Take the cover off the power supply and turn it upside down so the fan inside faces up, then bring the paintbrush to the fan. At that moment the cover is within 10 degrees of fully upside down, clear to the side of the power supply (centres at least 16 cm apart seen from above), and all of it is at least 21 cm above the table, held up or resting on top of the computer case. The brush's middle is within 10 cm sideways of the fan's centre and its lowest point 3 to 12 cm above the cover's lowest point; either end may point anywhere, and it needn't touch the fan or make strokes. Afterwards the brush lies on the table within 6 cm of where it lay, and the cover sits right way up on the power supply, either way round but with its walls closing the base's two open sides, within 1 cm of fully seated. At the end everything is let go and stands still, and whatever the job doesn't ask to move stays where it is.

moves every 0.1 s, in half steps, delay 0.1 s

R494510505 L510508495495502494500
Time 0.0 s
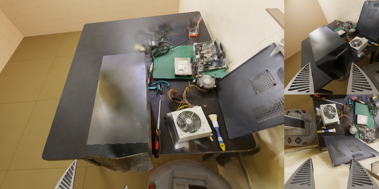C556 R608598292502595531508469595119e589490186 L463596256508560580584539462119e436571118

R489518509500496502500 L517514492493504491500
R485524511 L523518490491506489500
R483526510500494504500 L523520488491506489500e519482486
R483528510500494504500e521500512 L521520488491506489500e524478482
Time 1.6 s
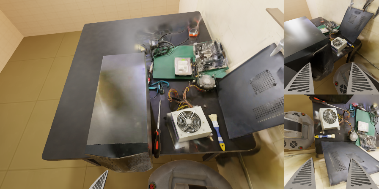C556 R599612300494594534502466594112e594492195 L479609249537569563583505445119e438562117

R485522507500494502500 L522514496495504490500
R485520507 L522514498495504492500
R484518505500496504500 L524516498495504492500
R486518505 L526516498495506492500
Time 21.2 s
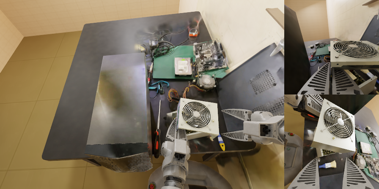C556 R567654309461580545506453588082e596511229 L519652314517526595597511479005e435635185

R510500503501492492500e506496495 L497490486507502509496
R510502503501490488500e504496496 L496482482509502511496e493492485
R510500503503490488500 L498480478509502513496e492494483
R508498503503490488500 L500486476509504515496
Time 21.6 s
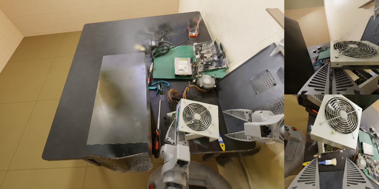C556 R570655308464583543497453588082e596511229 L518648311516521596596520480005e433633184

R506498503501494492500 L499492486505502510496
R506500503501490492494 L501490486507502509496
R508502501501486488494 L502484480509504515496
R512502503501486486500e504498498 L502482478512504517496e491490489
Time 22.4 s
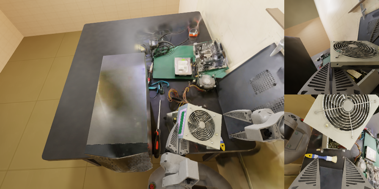C556 R573656308468587538475454585076e595511228 L518642304517510598588544480005e429629182

R504502502499490492500 L503490486507504511496e493492491
R504502502499488494494e510504503 L503488486509504513496e493490491
R506504501499482492494e513506507 L504488480512506519496
R507502505499482490500 L504488480512508521496
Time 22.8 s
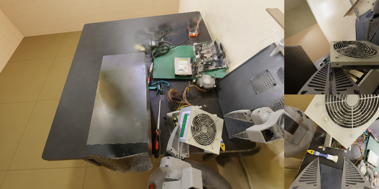C556 R574656307470589534463456582070e595511229 L519638300520505598581555481005e426626182

R504504504499480490500 L502486480512508523496
R504504504499476490500 L504484478514508525496e480472502
R504504504499482492500 L502488482512506519496e486480497
R504504504499480492494 L502494482512508521496
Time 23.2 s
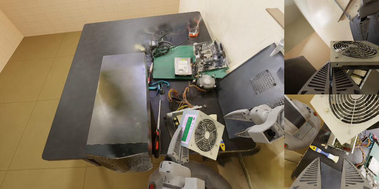C556 R575657308471591530451459577070e595513231 L519634297524499597572567483005e423621184

R506504501499474490494 L504488480517510527496
R502502504499484492500 L502492484510508519496
R501502506499482492500 L501492484512508519496
R504506504499474490500 L500484480519508526496e482464506
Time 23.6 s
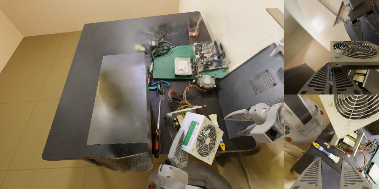C556 R576658308473593524436464568063e595515233 L520631293531493595559580487005e418614186

R504506504499470488494 L502484480521510530496e482460506
R503506506499470488494 L500490480519510530496
R501506508499470490494 L502492478519510532496
R499508506497470490500 L500488480521510532496
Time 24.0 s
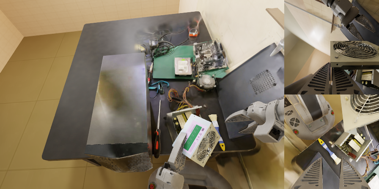C556 R579660308477596517420471552055e595518236 L521627289540486591540592496005e415606188

R497508506497472490500 L500488482523508530496e490464501
R494510505497470490500 L502490482523508530496e491472491
R493512507497470490494 L502502478519506530496
R489514509499470490494 L504500478521508530496
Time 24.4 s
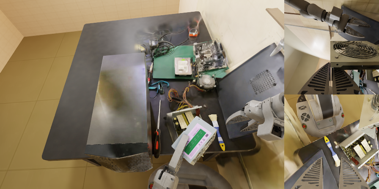C556 R580662308482598510408480535050e595523240 L522623285548480585519597511005e413598190

R487518509499470490495 L504496482523506530496
R483520512497470490500 L506492481525506530496e497492484
R481524512497470492495 L504496484523504526496e497502470
R479528510499472492500e470540521 L504516478516502523496
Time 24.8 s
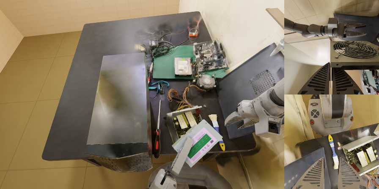C556 R579665310488599506402487517044e594529243 L523620282556476579502596528005e413594192

R481520508500482496500e467526513 L503506486514502517496
R487520507499480494500 L501500490516500517496
R487522511499476490500 L507496485520500520496e499512470
R483518510499482494500 L503496492518500516496e498516460
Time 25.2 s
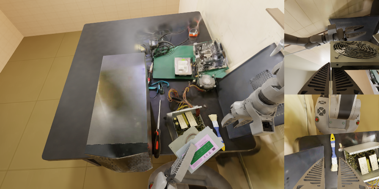C556 R578669312492600504400492501041e590535246 L525620278560474575489591540005e412595190

R482510504500490498500 L501506488516500517496
R490504501 L506502483522500522496
R490500501 L508496483526500526496e502512474
R490500501 L508494483528500525496e501514468
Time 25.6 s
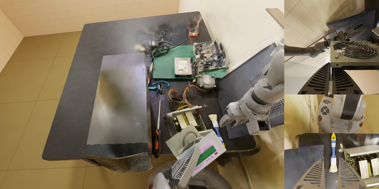C556 R577671313494600503400494496041e589538248 L527619274565472570477581554005e412597185

R490500501 L508504479526498524496
R492500503 L508502481526498524496
R492500503e488502499 L509494485528498523496
R492500501e486502499 L509494485528500523496e502510476
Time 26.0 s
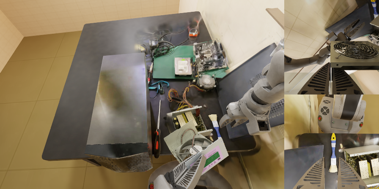C556 R576671313494600503400494495041e589538248 L530618269571471564464563569005e413599181

R492500501 L503494494517500512496e503512472
R492498503 L501506492511498511496
R496498502 L509502485520498516496
R496500502 L503500490519498514496
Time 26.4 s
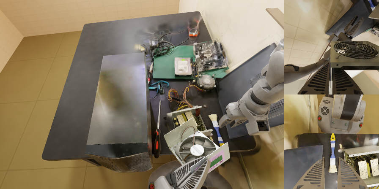C556 R576671312494600503400494495041e587538247 L533618265575470559456545578005e413600177

R494498503 L501496494517498512496
R494498505 L503494494517498512496
R496498504 L503496492515498511496e502508484
R496498502 L503498494513498509496e502508484
